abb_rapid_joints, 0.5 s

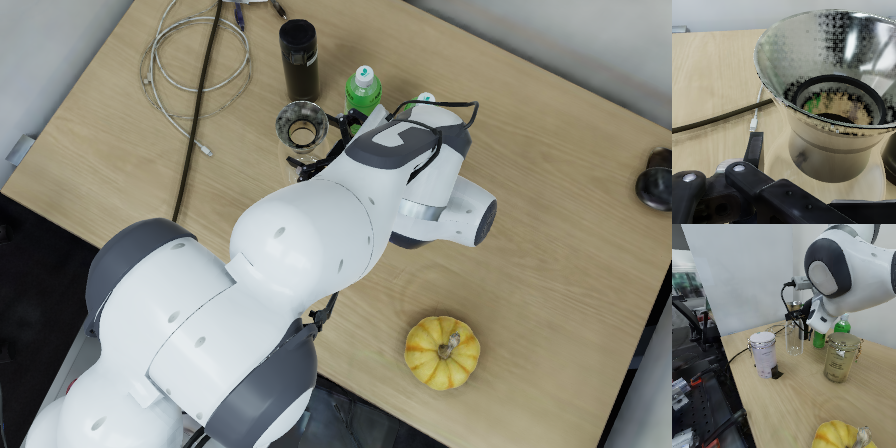R joints -18 23 -7 -123 70 104 32, 541 -9 198, 24 87 -42, 97 -26 1, 88. Camera 181 -193 1230, 23 8 -97, 35 -94 0
MoveAbsJ [-17.8,22.9,-7.1,-123.0,70.0,104.1,31.9], vmax, fine, tool0;
g_MoveTo 88.1;

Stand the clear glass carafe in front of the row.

MoveAbsJ [-22.6,17.9,-11.1,-120.3,62.1,95.1,36.9], vmax, fine, tool0;
g_MoveTo 88.3;
